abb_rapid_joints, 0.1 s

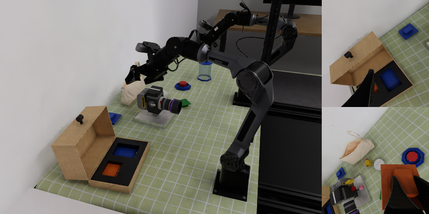R joints -1 55 -50 1 49 43, 265 -302 249, 68 2 -73, -52 -69 -50, 26. L joints -21 80 -77 13 48 11, 370 208 298, 75 -11 -66, -42 -84 -34, 86. Camera 0 1059 745, 27 -81 -52, -95 -32 0
T_ROB_R: MoveAbsJ [-1.0,55.5,-50.5,0.7,49.4,43.4], vmax, fine, tool0;
T_ROB_R: g_MoveTo 25.7;
T_ROB_L: MoveAbsJ [-20.5,79.7,-77.2,13.2,47.8,10.9], vmax, fine, tool0;
T_ROB_L: g_MoveTo 86.4;

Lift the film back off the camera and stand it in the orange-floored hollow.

T_ROB_R: MoveAbsJ [-0.3,55.1,-51.6,0.8,48.3,43.0], vmax, fine, tool0;
T_ROB_R: g_MoveTo 0.0;
T_ROB_L: MoveAbsJ [-25.3,86.8,-82.3,17.3,49.4,-0.7], vmax, fine, tool0;
T_ROB_L: g_MoveTo 86.9;
